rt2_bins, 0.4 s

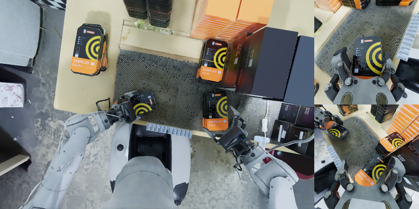R 254 -245 145, 65 57 -50, 70 -71 10, 112. L 283 37 42, 35 -80 -49, -94 -33 -13, 97. Camera 358 -30 717, -11 0 -99, 2 -100 0

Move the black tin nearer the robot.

0 129 166 108 112 145 174 18 122 87 121 129 128 74 97
